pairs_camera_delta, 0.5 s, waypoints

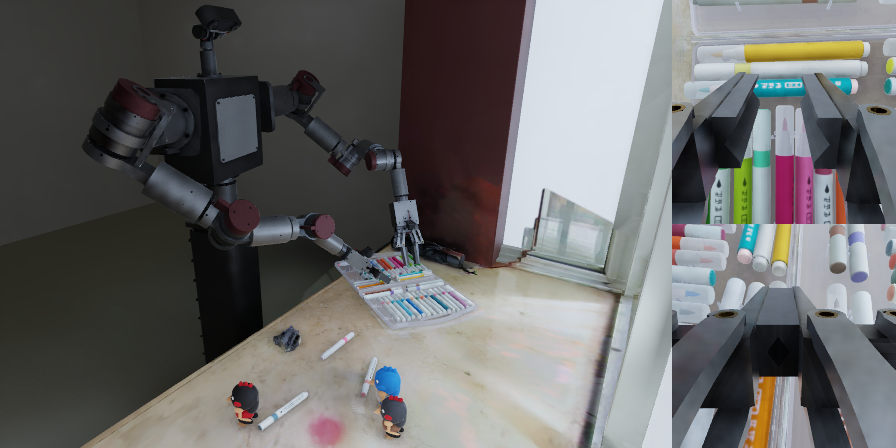R 156 173 1430, 69 48 53, 44 31 -84, 0. L 251 123 1503, 14 99 -6, -95 12 -29, 25. Camera 687, 0 -94 -34

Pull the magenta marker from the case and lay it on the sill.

R: position x=-2 y=+3 z=-1 rotation rx=-0.4 ry=+0.2 rz=+1.3 | L: position x=-3 y=-1 z=+8 rotation rx=-7.3 ry=+0.7 rz=-2.4 grip=-1
